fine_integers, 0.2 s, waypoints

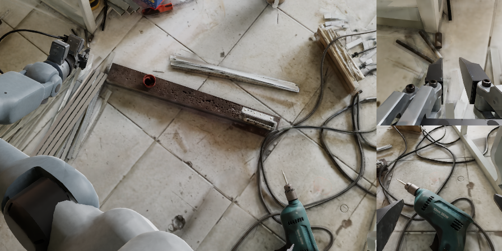R 301 -205 229, 80 14 -58, 16 -99 -3, 101. L 305 687 58, 59 30 -75, 37 -93 -8, 20. Camera 110 35 1441, 17 17 -97, 70 -71 0
30085,-20531,22925,-27013,-1972,-13929,10140,30490,68656,5814,-27171,-4714,-9957,1965

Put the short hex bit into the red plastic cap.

30085,-20531,22925,-27013,-1972,-13929,10140,31203,70491,4414,-27051,-4374,-10101,1896
